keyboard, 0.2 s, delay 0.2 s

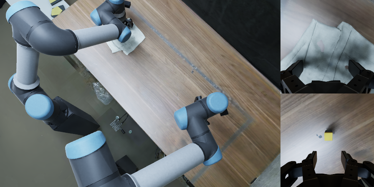R 275 1081 151, 0 100 0, 23 0 -97, 46. L -122 1259 711, 0 100 0, 96 0 -28, 85. Camera 1270, 0 97 22, 100 0 0

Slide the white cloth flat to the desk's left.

L> r42 x1
